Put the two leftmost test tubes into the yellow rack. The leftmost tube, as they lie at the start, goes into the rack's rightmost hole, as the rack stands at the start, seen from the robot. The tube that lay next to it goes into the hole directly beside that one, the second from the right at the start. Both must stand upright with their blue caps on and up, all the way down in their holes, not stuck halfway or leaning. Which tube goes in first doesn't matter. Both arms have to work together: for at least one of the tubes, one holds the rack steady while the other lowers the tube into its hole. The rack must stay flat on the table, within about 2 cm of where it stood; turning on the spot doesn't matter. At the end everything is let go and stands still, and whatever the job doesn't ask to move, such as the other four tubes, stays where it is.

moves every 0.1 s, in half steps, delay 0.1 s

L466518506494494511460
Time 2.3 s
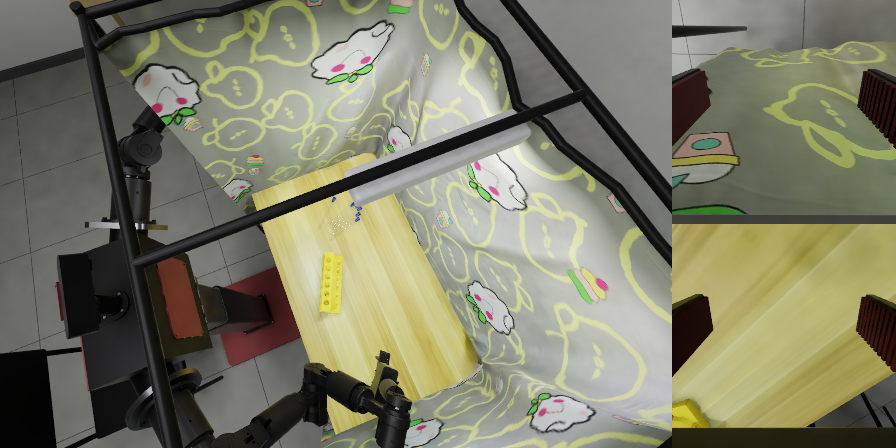C573 R533784205497600501464500407087e484752206 L429767406499600500592502539087e364699447

R497500508 L427538511487490525460
R497500508 L372562515477478544460
R498500505 L331578517469468556473
R497498503e495492519 L314578507465462556493
R497498503e492492523 L309574496465456556500
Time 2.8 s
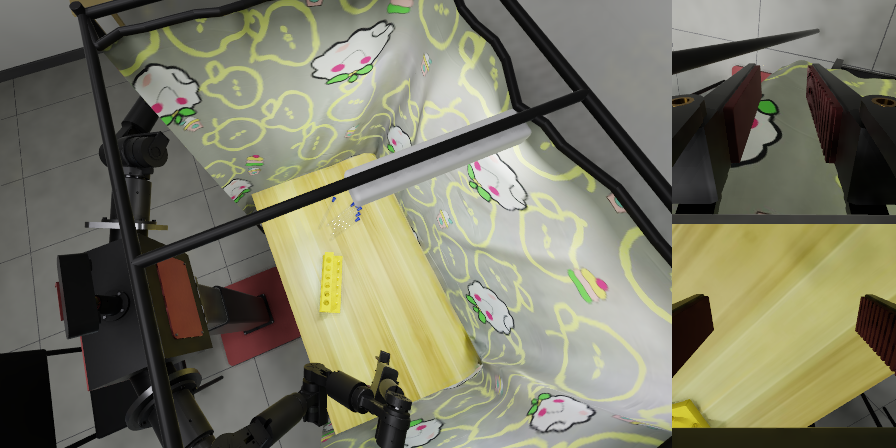C573 R533784205497600501464499407087e484752206 L401779408469592478578538549030e353698447

R498500505 L314568470463450550500
L321562447462444544500
L353552404460434534500
L384546369460426528500
Re495492519 L433532346463424520500
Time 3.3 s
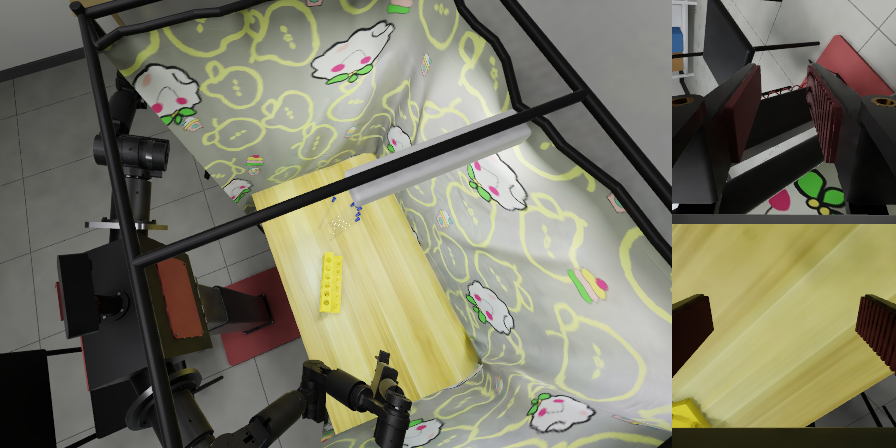C573 R533784206497600501464500407087e483752209 L359796389468559426524581554030e322701439

Re493492520 L472522332465420515500
L520510327465420510500
L555502327468422511500
L587492342470430511500
L606484355472436510500
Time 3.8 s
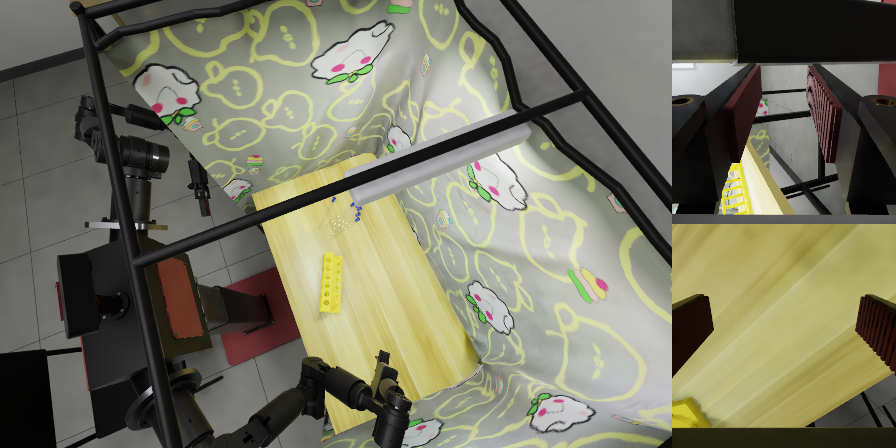C573 R533784206496600501464500407087e482751211 L366799351519535408486593533030e294712417

L625478374473444507500
L635476389474452506500
Re497494512 L644472400476460506500
Re497494512 L649466411478462505500
L651462417478466505500
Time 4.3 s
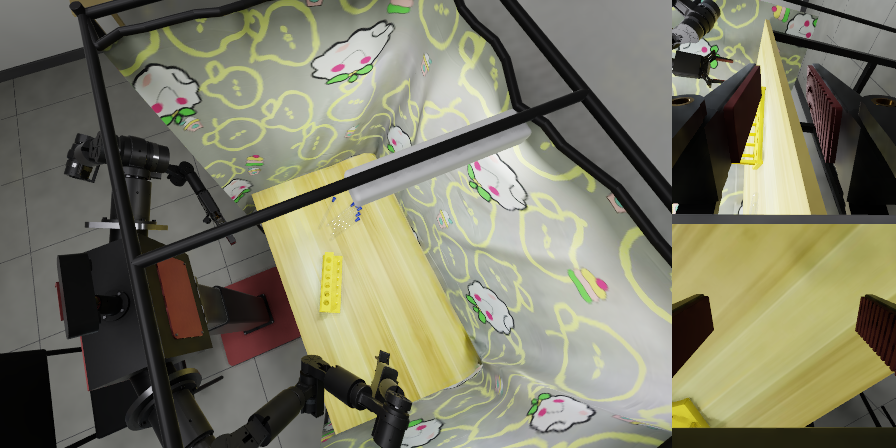C573 R533784206496600501464499407087e482750212 L401793321558518420470596500030e285728391

L655460419479468507500
L654454422479472507500
L655448424480474509500
L653444426482474510500
L651442425482474510500
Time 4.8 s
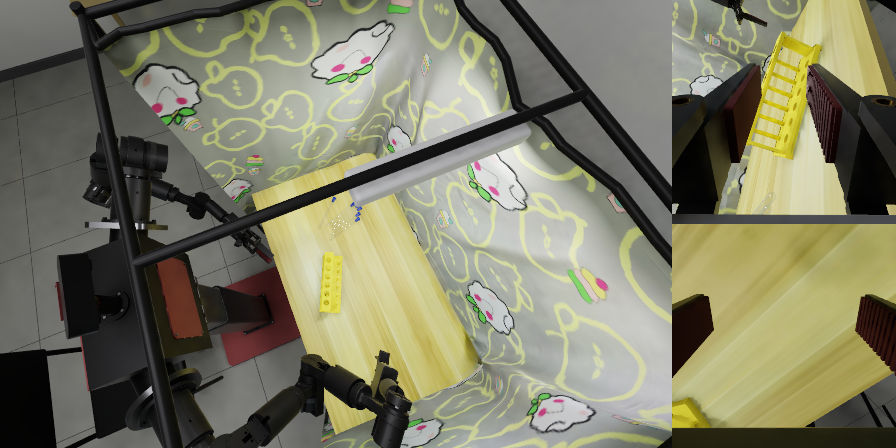C573 R533784206496600501464500407087e482750212 L447781301579510439466589470030e300751374

L638440431482476510500
L629440435485476511500
R496498506 L614446441488478514500
R492498512500502500500 L606448442490480513500
R481496523500508500500 L597460446494482516500e649542457
